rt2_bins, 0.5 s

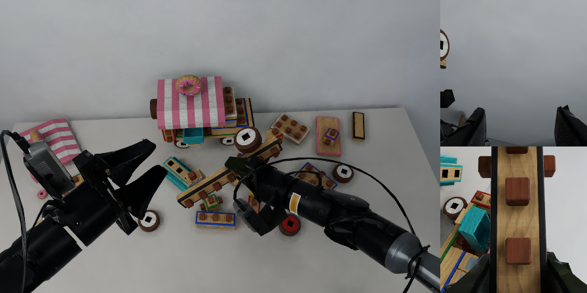R 321 -30 237, 62 70 -35, 7 40 92, 31. L 241 98 414, 72 -69 -5, 21 14 97, 45. Camera 14 15 800, 54 -3 -84, -5 -100 0

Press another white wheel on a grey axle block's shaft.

0 107 121 113 100 114 175 255 153 127 111 137 136 139 124
